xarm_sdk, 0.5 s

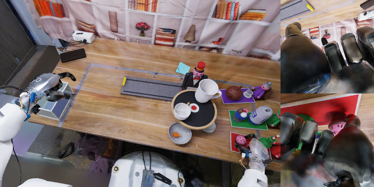R 380 -416 34, 65 29 -70, -55 81 -18, 46, tips 41 -140 241, 41 -200 241, 36 -145 142, 59 -145 137, 72 -151 118. L 403 383 271, 38 -40 -83, 91 31 27, 59, tips -50 140 227, -49 210 224, -21 160 127, 2 159 126, 18 171 111. Camera 30 28 884, 54 9 -84, 16 -99 0
right.set_servo_cartesian([379.6, -416.1, 34.4, -165.5, 43.6, -135.7])
right.set_gripper_position(412)
right.move_thumb(40.6, -140.1, 240.5)
right.move_index(40.6, -199.5, 240.8)
right.move_middle(35.8, -145.3, 142.1)
right.move_ring(59.4, -144.6, 136.7)
right.move_little(71.9, -150.8, 118.3)
left.set_servo_cartesian([403.5, 383.4, 271.0, 162.3, 28.8, 100.2])
left.set_gripper_position(529)
left.move_thumb(-49.6, 140.0, 226.6)
left.move_index(-49.0, 210.3, 224.0)
left.move_middle(-20.8, 159.7, 126.7)
left.move_ring(1.9, 159.5, 126.4)
left.move_little(18.0, 171.4, 111.2)

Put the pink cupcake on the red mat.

right.set_servo_cartesian([379.3, -415.5, 33.3, -166.0, 43.6, -136.1])
right.set_gripper_position(601)
right.move_thumb(37.3, -130.4, 242.1)
right.move_index(38.0, -207.2, 241.6)
left.set_servo_cartesian([403.5, 383.6, 271.0, 162.3, 28.8, 100.2])
left.set_gripper_position(544)
left.move_thumb(-49.6, 140.3, 226.7)
left.move_index(-48.9, 209.9, 223.9)
